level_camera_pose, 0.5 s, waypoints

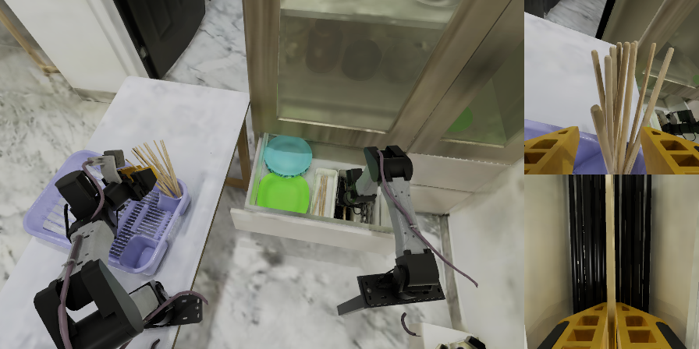R 322 1207 519, -1 95 31, 98 7 -19, 3. L -330 703 397, 40 34 85, 88 -40 -25, 49. Camera 860, -2 88 47, 100 2 0
R580802380499595531598507481003 L418676349540534585588460475049

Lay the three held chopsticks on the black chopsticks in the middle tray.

R580801382502594533598505480000 L418675349541533585588459474048
